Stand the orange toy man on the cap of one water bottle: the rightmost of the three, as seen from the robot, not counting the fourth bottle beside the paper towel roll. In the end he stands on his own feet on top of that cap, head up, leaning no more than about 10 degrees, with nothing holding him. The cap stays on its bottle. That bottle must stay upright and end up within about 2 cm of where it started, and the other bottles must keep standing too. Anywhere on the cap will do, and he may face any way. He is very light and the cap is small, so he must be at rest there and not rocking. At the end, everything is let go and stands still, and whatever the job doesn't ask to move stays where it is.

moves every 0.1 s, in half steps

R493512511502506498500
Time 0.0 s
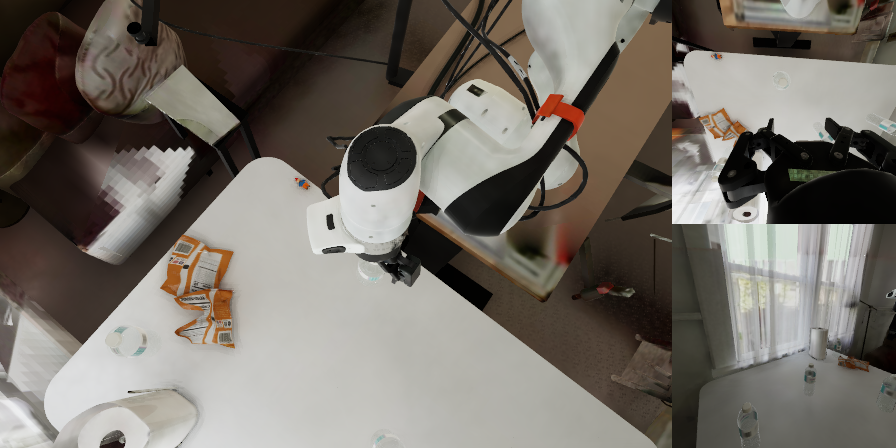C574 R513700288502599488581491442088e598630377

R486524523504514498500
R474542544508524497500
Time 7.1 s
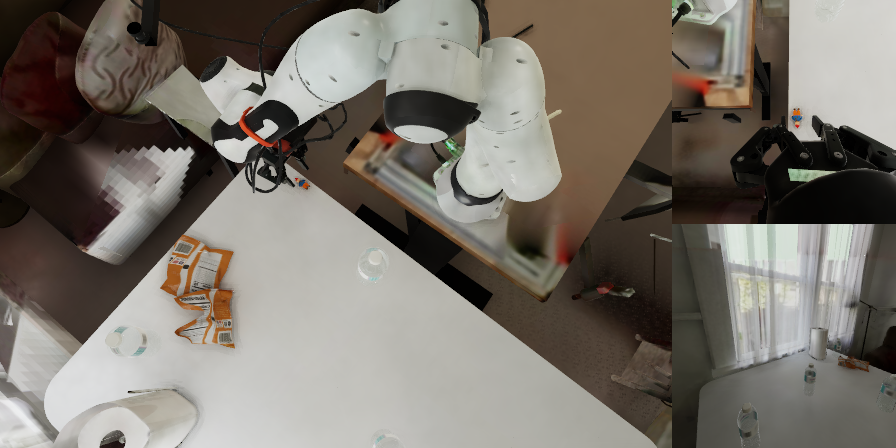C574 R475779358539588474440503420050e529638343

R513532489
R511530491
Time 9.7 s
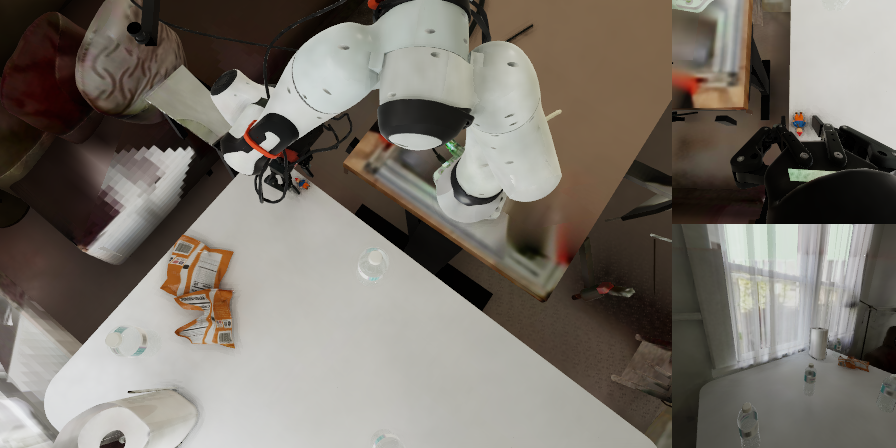C574 R478786356538589475440503420050e527640342

R502496496
R502496496
R502496496
R502496496
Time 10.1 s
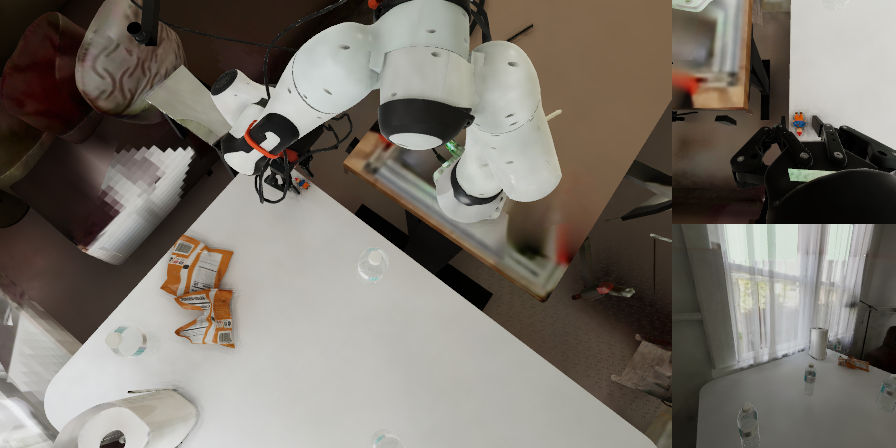C574 R478786356538589475440503420050e527640342

R502496496
R502496498
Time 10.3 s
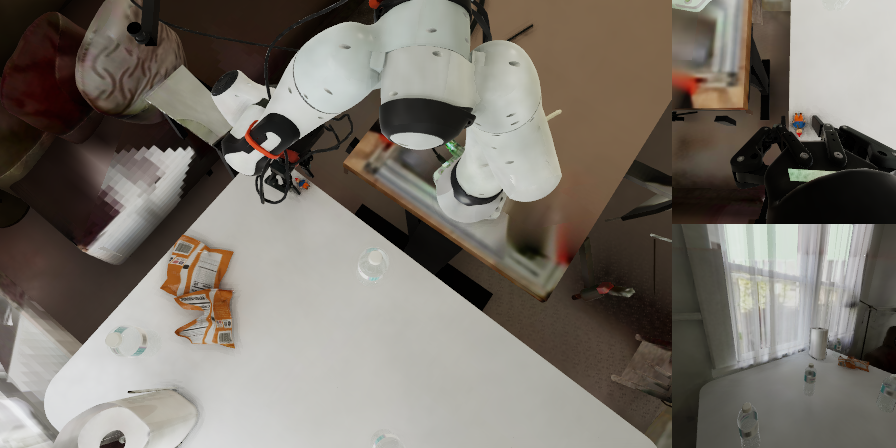C574 R478786356538589475440503420050e527639342

hold
hold
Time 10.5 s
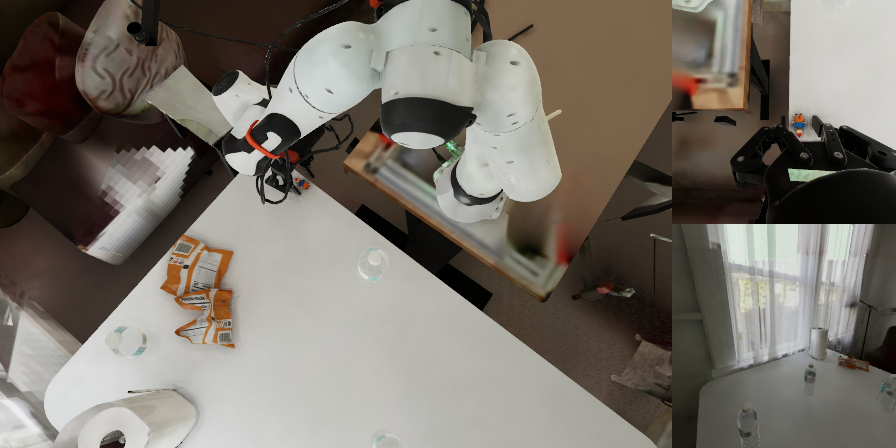C574 R478786355538589475440502420050e528639342

hold
hold
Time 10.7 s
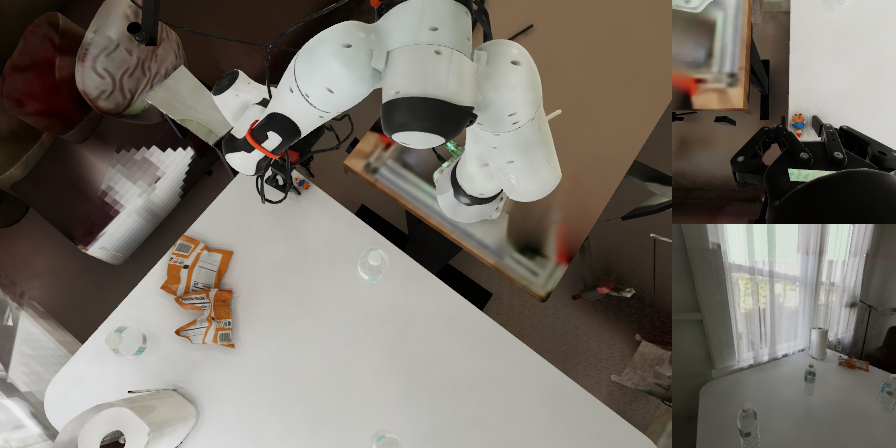C574 R478786355537589475440502420050e528639342

hold
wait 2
R502500502500500498484
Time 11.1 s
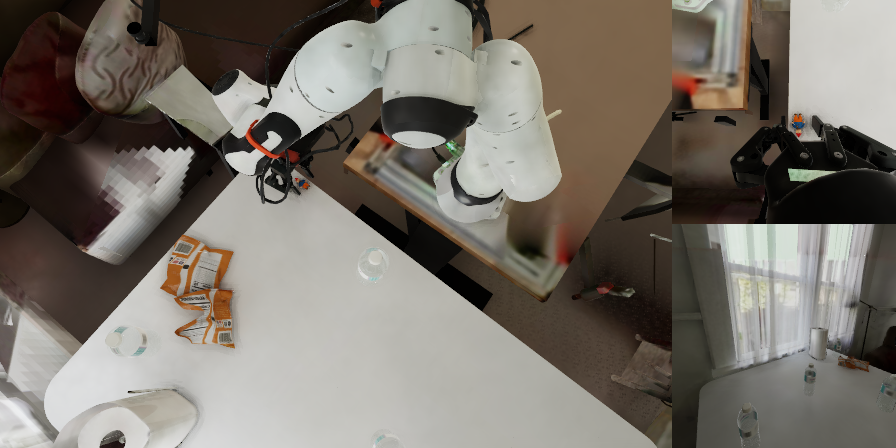C574 R478786355537589475440502420049e528639342

R502500502500500498484
R502500502500500498460
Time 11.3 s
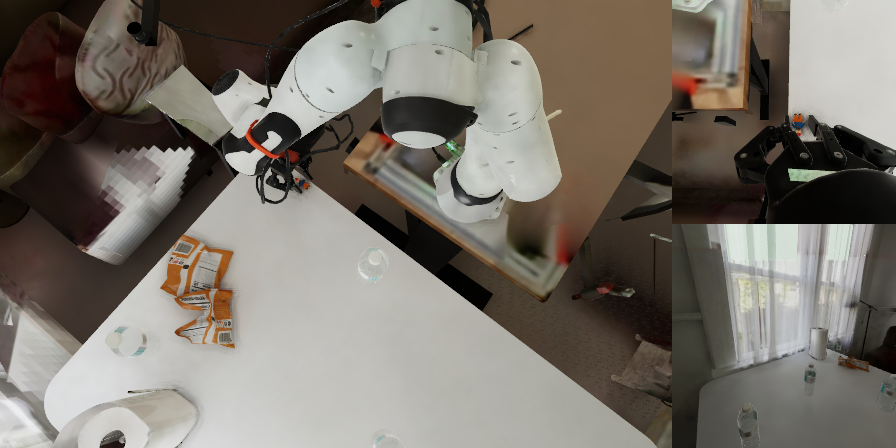C574 R478786355537589475440502420036e528639342

R502500502500500498462
R502500502500500498466
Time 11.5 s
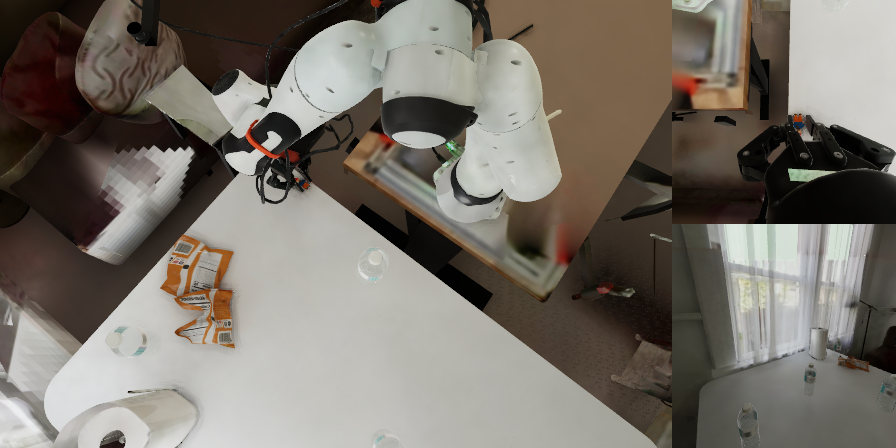C574 R478786355537589475440502420025e528639342

R502500502500500498472
R502500502500500498478
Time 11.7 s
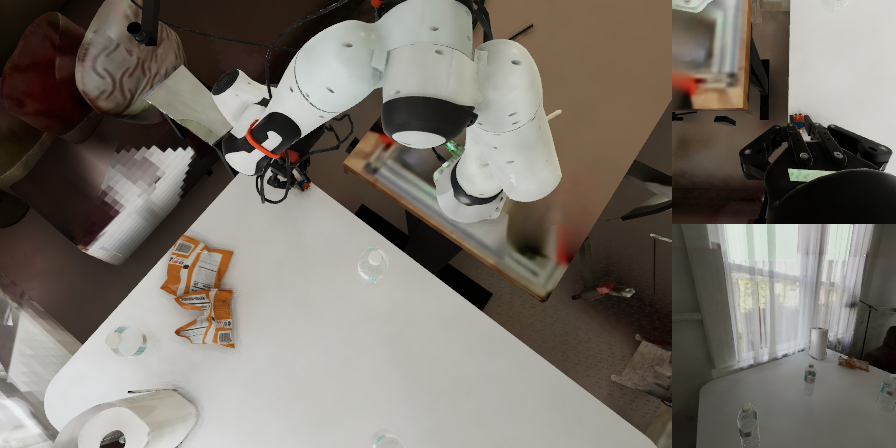C574 R478786355537589475440502420022e528639342

R502500502500500498478
R502500502500500498478
hold
R502494500504502502490
R504486498507504507490
R507472491515508515490
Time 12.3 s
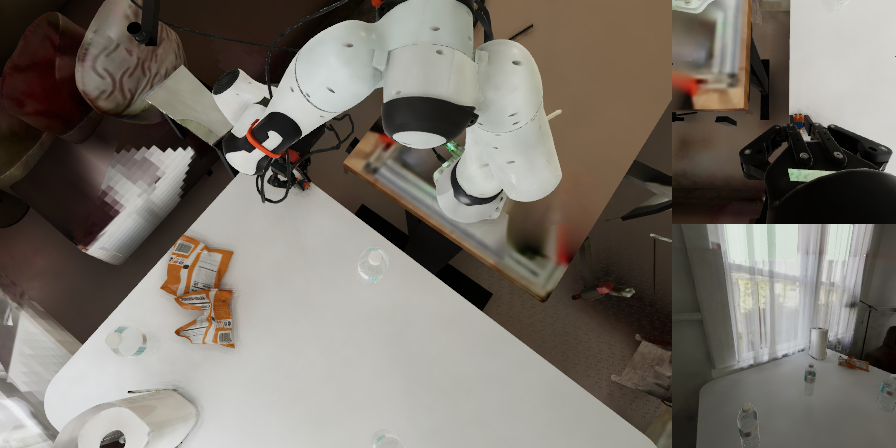C574 R478786356536590475439503420022e529638342

R510460483520510526490
R521440470527514533490
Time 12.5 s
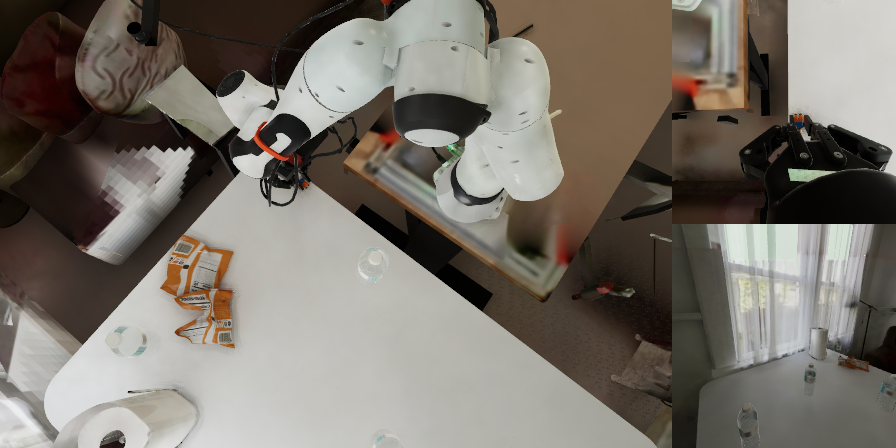C574 R478784355531593480437504422022e533635342

R532422457529516539490
R544408440530516541490
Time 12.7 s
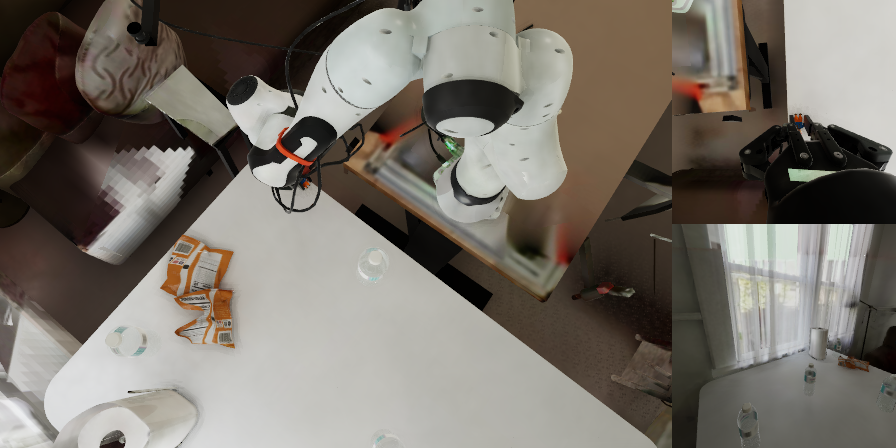C574 R479780354524596489435507425022e542630343

R551398426528518545490
R558390415526518547490
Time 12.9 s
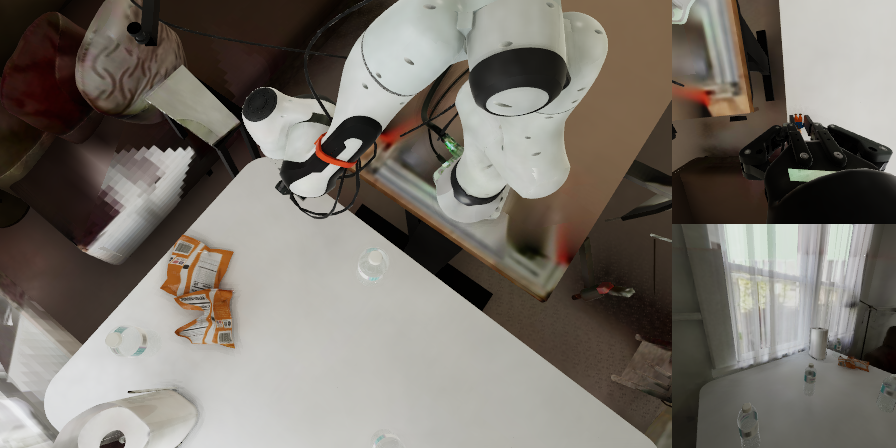C574 R482774350516599498432510428022e555625348

R561386407524518546490
R563382401524518546490
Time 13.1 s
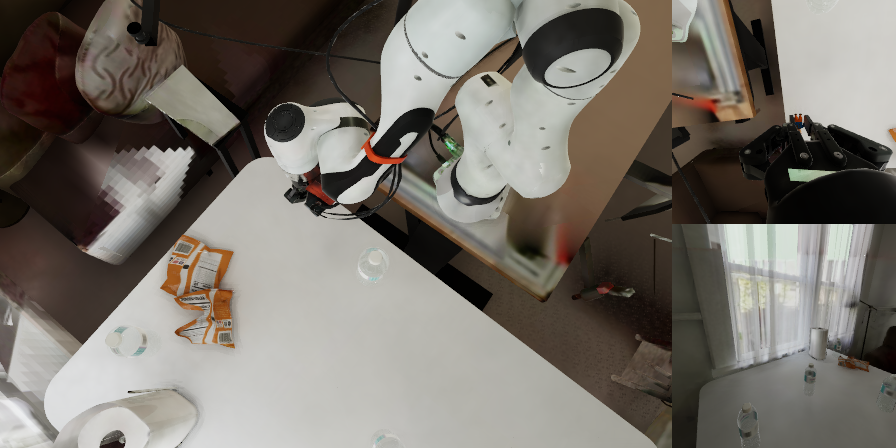C574 R487767343506600506428508431022e569623354

R561380405526518547490
R564382415530518545490
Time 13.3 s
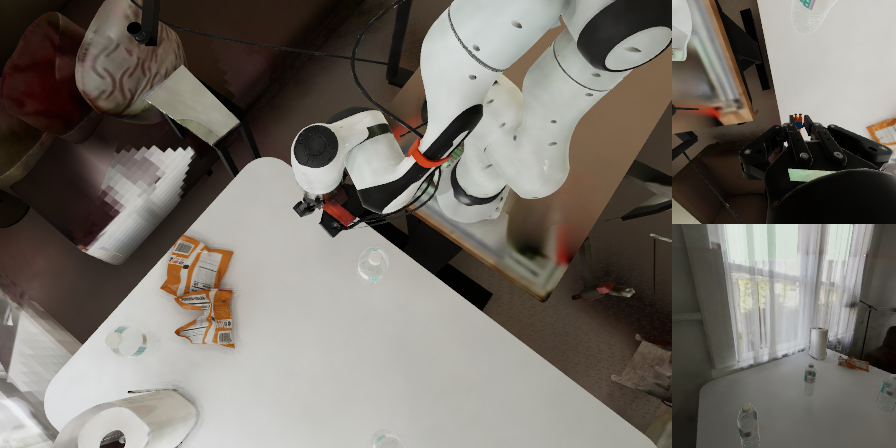C574 R491759334496599512425505434022e582623358

R567384424534520541490
R564388431539520540490
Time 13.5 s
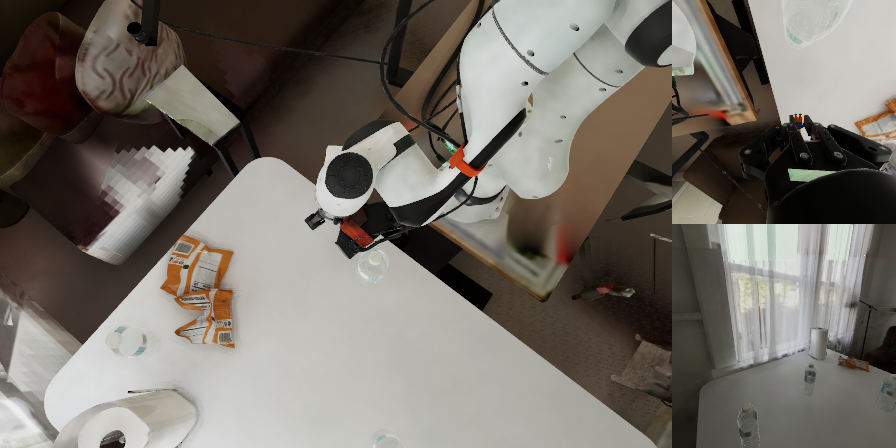C574 R496751327488597521422504437022e593624360

R562394433541520538490
R560402431543518538490
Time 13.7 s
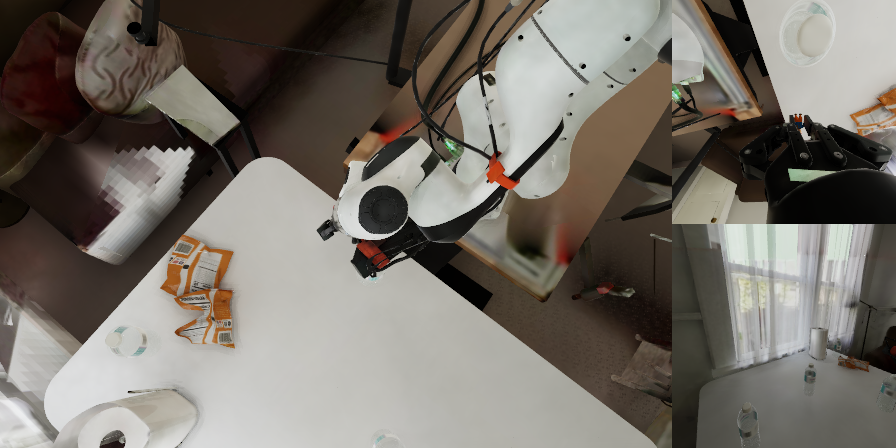C574 R501744322481593531419503442022e602626361

R557408425543518536490
R551418424541516532490
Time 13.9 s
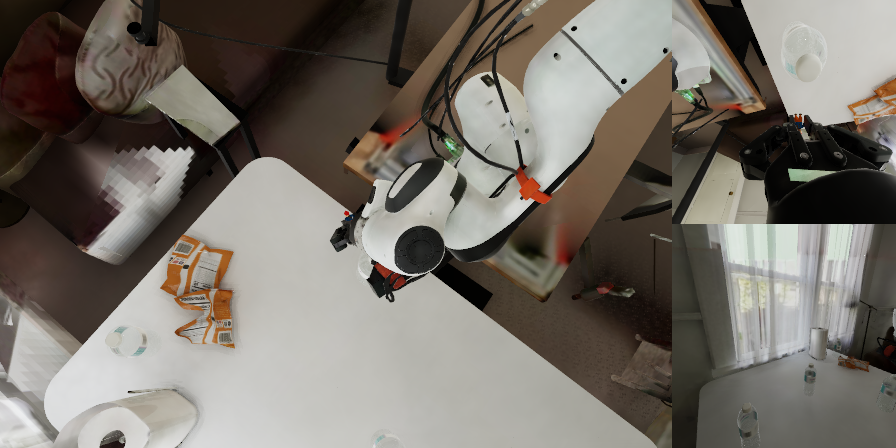C574 R506738317474587542416502445022e606628360

R545428422540516528490
R532450437528514519490
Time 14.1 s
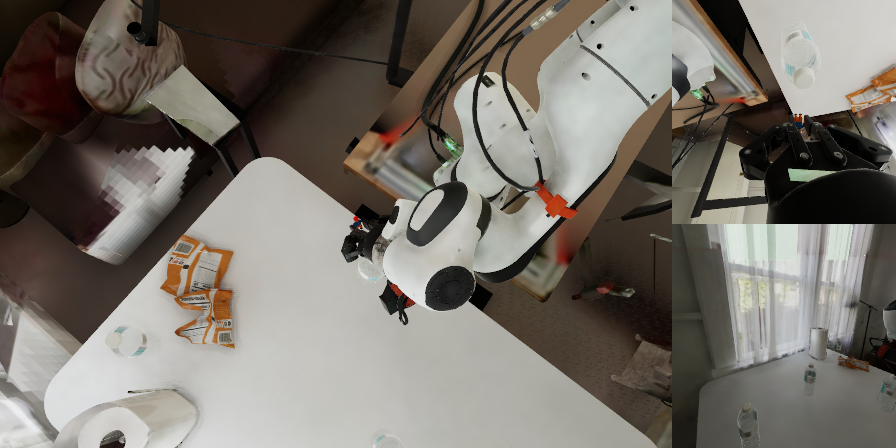C574 R510732313469580551414500448022e607628358

R528466436529514515490
R525478440529514513490
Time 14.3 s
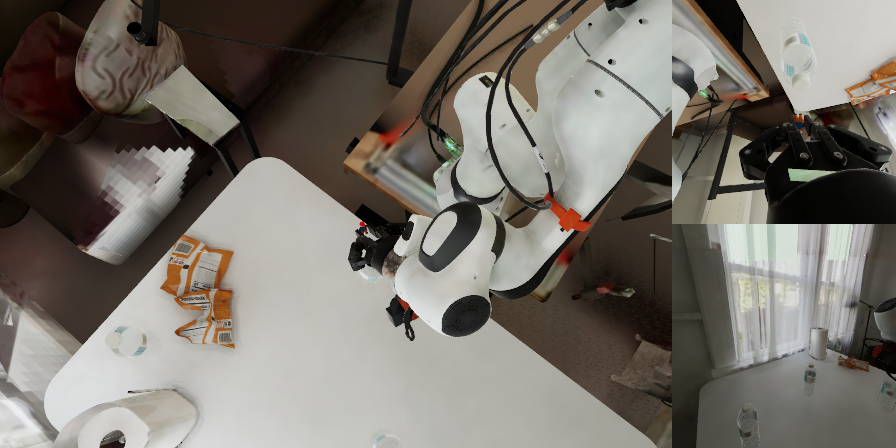C574 R512729310467575557413499451022e605627355

R521484444527512510490
R517492445529512513490
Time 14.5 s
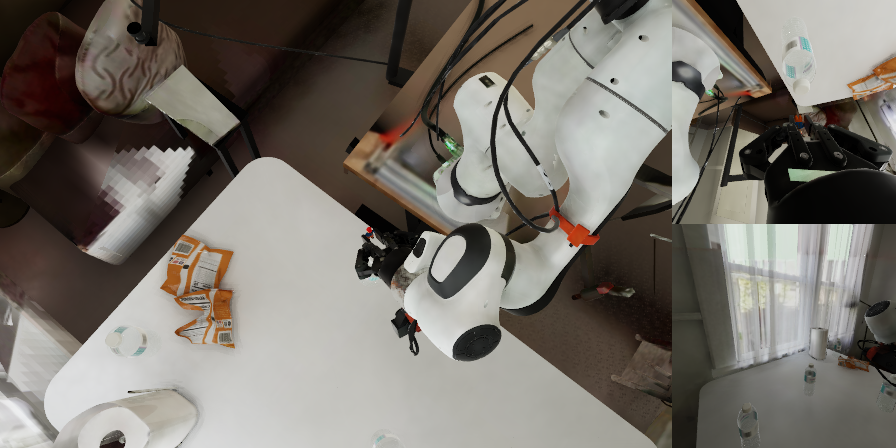C574 R515728307466570563411499454022e602625351

R512498451531512513490
R508502455531512511490
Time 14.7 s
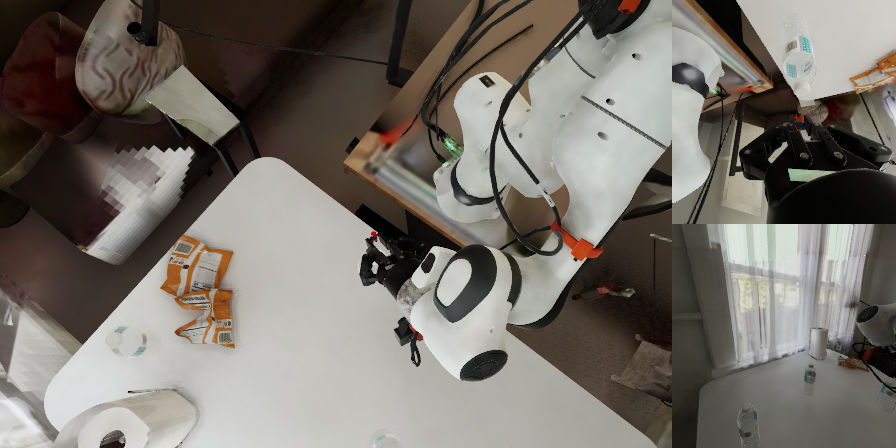C574 R517727306465563569410498456022e597624347

R502506460522508506490
R497512466518506504490
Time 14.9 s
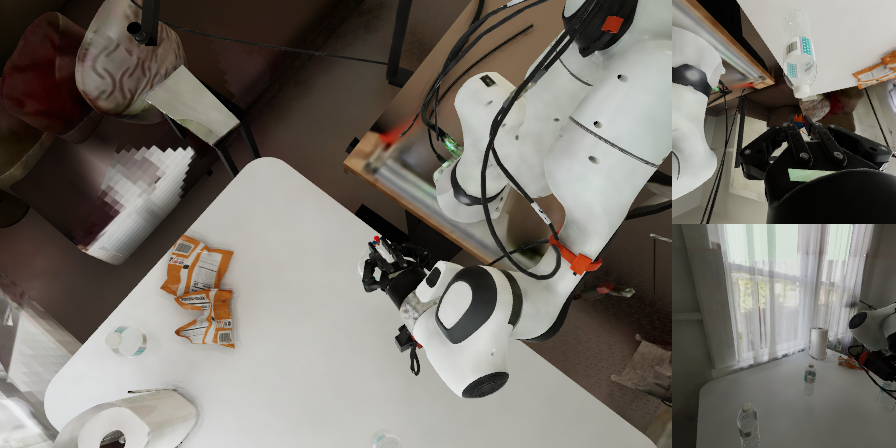C574 R517728304465559573409498458022e592623343

R497514472516506503490
R498516474518506504490
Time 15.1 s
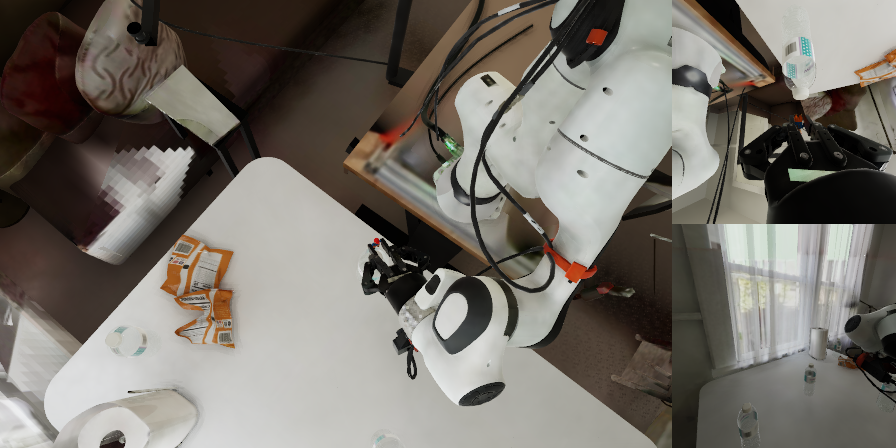C574 R517728303466555576408498460022e588623340

R500518474518506504490
R501520472518506504490
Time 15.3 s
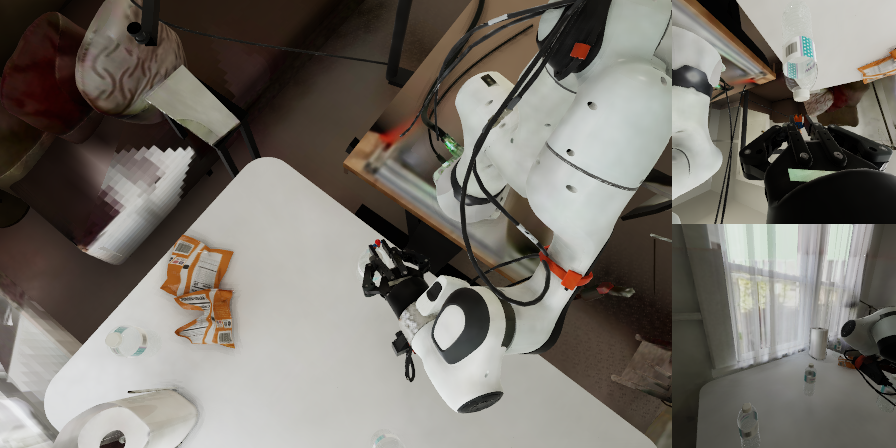C574 R518729303466551579408498461022e584623337

R499518472514506501490
R496514474508504499490
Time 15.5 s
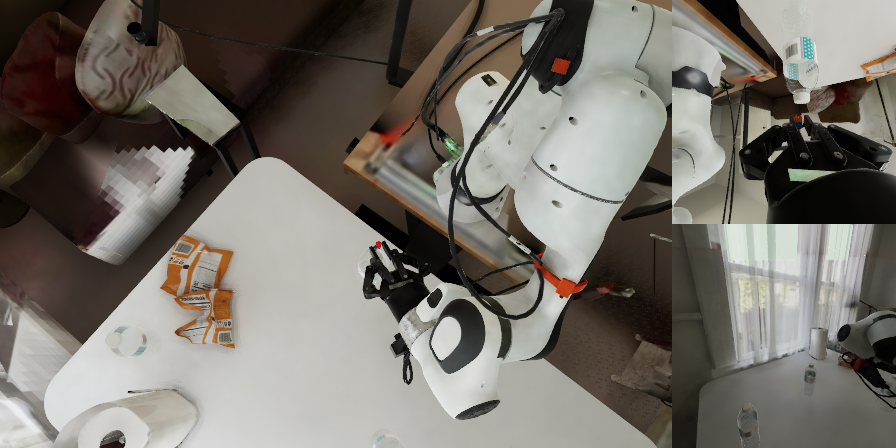C574 R518730303466548581407499462022e579623334

R496510476
R496504480
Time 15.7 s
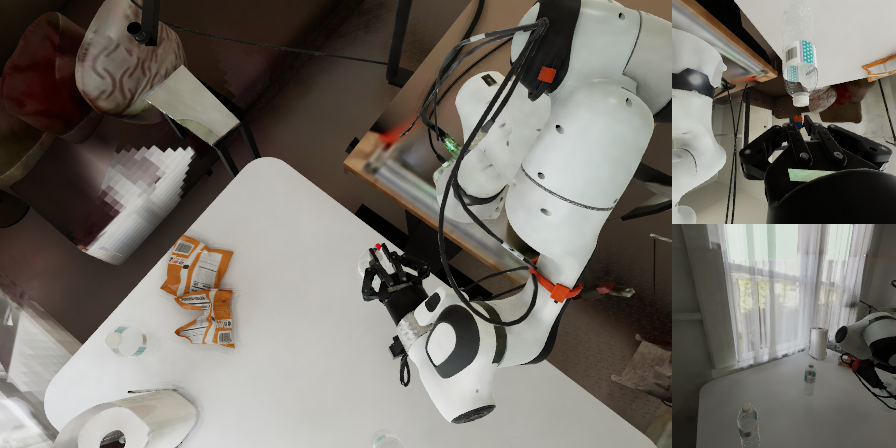C574 R518731302467547582407499463022e577623332

R496500482
R497500484
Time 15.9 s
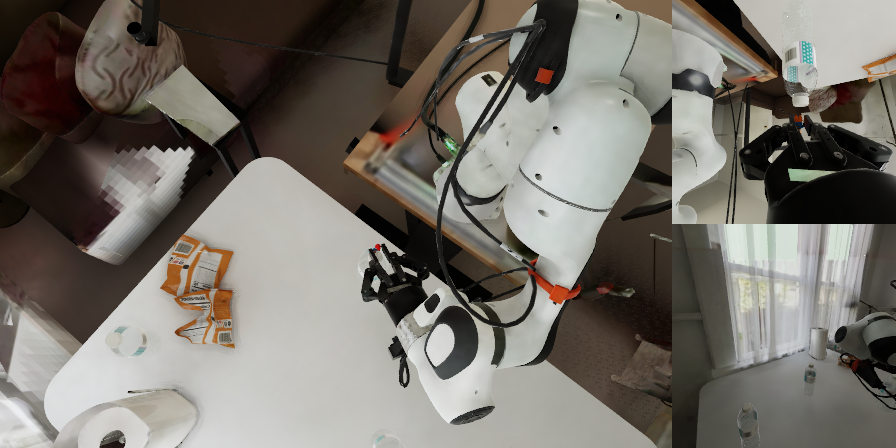C574 R518731302468547582407499464022e576623332

R497500484
R497500484
R497500484
R497500484
R497500484
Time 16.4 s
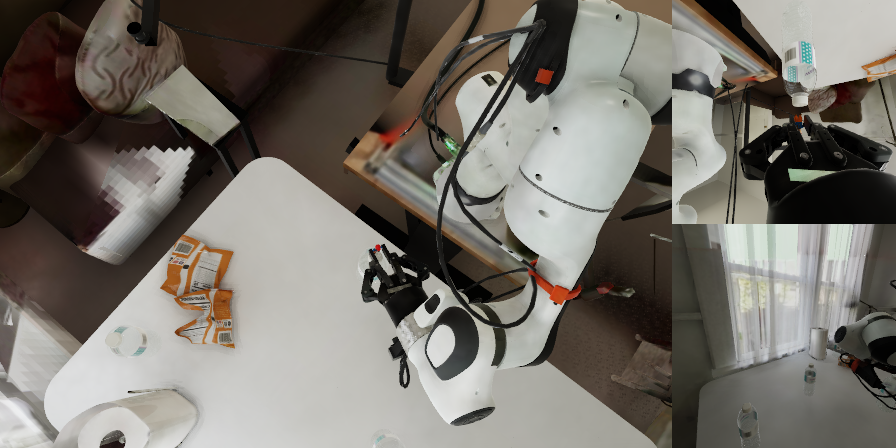C574 R518731301467547582407499463022e576623332

R497502486
R497502492
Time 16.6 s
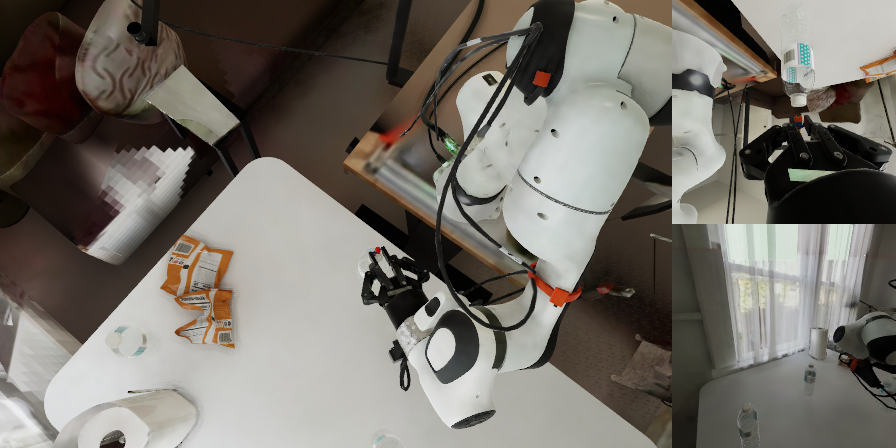C574 R518731300467547582407500463022e575624331

R498502496
hold
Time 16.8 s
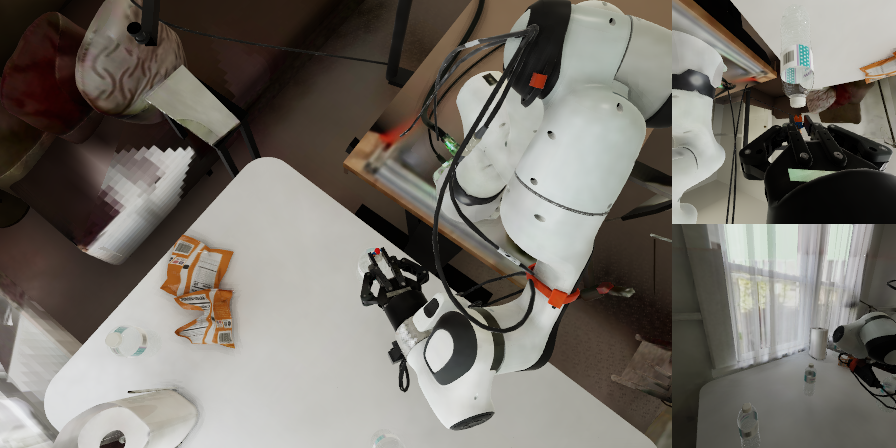C574 R517731300468547582407500463022e575624331

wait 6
R500504500
R500508500
R500512502
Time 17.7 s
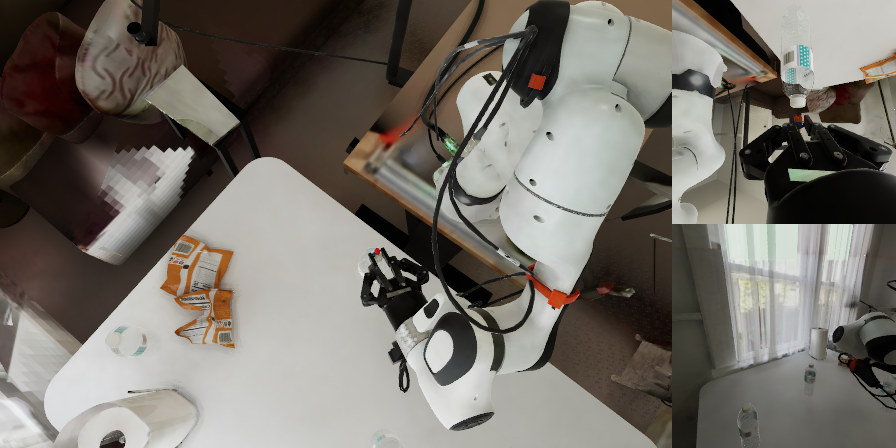C574 R517731300468547582407500463022e574624331

R498514502
R498516502
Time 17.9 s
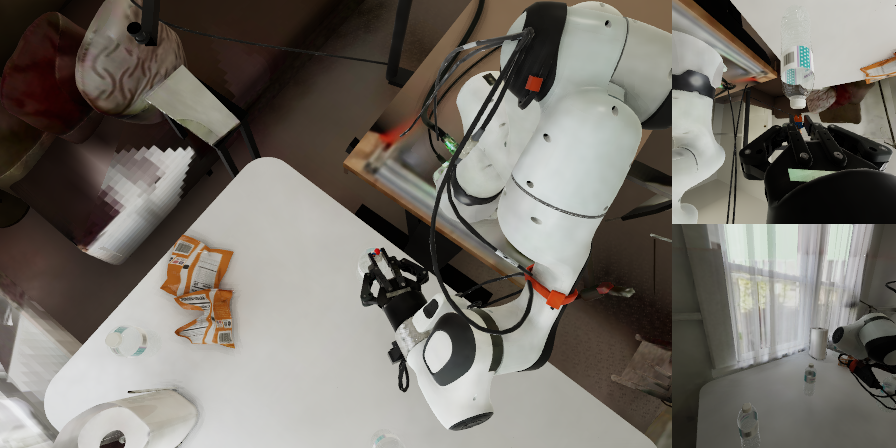C574 R517732300468547582407500463022e574624330

R500516500
R500514500
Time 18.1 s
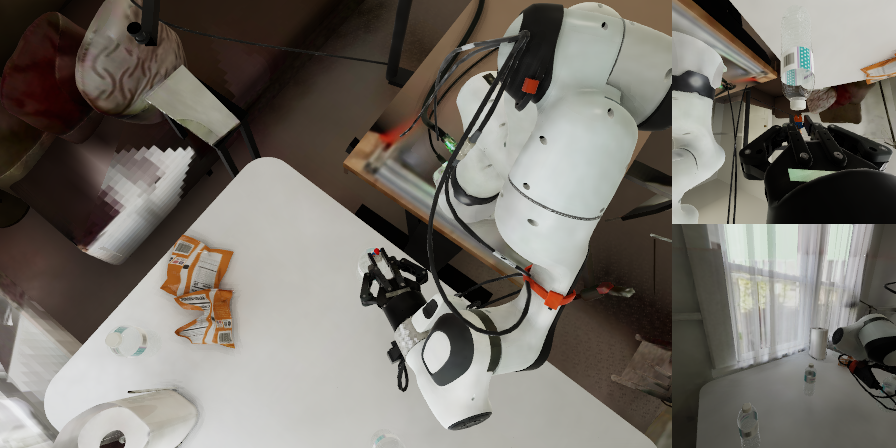C574 R517733300468547582407501463022e573624330

R500514500
R500512498
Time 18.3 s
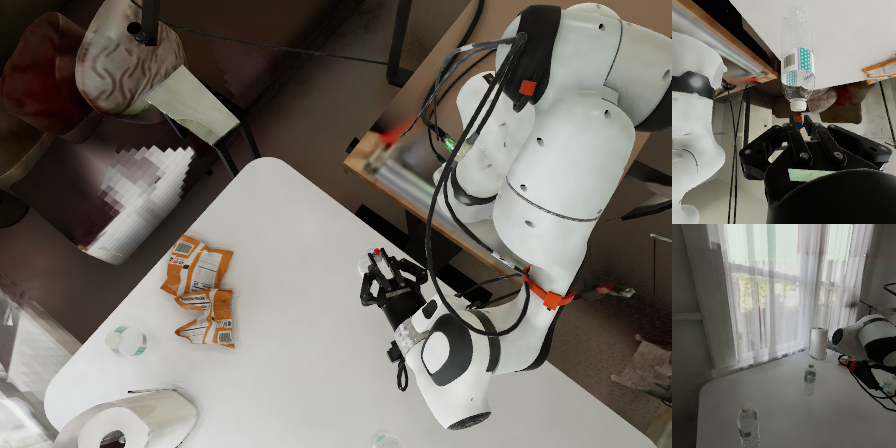C574 R517733300468547583407501463022e572624330

R498510498
R498508498
